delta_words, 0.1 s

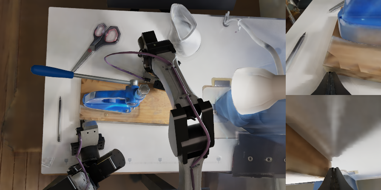R 248 977 189, 56 82 -12, 29 -6 96, 0. L -61 991 47, -25 43 87, 97 16 19, 0. Camera 1004, 13 98 14, 99 -14 0

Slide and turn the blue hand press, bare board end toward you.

R right 5 down 2 near 37 tipnear 6 cw 3 L right 16 up 16 away 28 tipaway 5 cw 1 tipright 9
